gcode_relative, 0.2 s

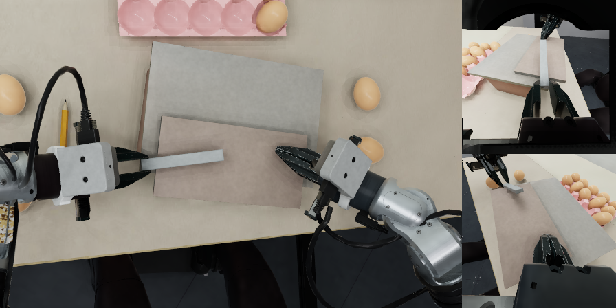R 311 -63 91, 41 69 -60, 87 -50 1, 0. L 295 121 84, 10 -94 -34, -99 -12 4, 14. Camera 305 200 699, 1 -30 -95, 0 -95 30

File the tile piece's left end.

T1 G91 G1 X0.0 Y0.0 Z0.0 A0.0 B0.0 C-0.3 S0.0
T2 G91 G1 X-10.5 Y1.3 Z0.2 A-0.3 B-0.8 C-1.3 S0.0
